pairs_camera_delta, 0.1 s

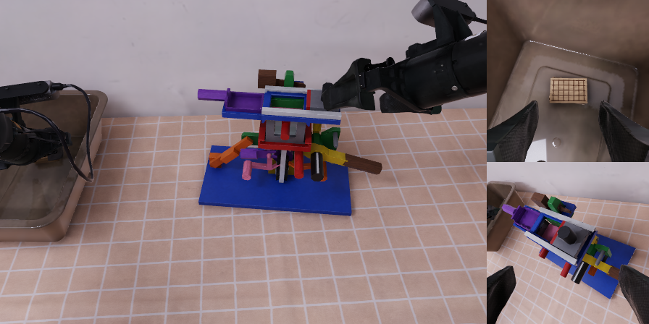R 150 -78 505, -56 14 82, 82 -3 57, 99. L -358 -17 710, -11 12 99, 97 -19 14, 60. Camera 543, -3 -68 -73

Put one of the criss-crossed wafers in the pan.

R: position x=+0 y=+0 z=+0 rotation rx=-0.1 ry=+0.1 rz=+0.0 grip=+1 | L: position x=-2 y=-2 z=+12 rotation rx=+0.6 ry=+0.0 rz=+0.5 grip=+1
